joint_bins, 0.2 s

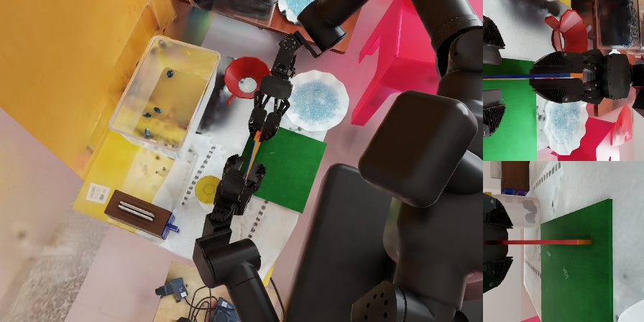R joints 105 -122 -49 -81 127 37 -33, 354 -157 91, 4 87 -50, -100 4 0, 4. L joints -27 33 -54 -97 15 16 -48, 358 -73 104, -3 -87 -50, -100 4 -1, 28. Camera 252 300 1317, 10 -29 -95, -95 -32 0

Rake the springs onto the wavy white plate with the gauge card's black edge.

128 128 128 128 128 128 128 0 128 126 127 129 127 128 129 88
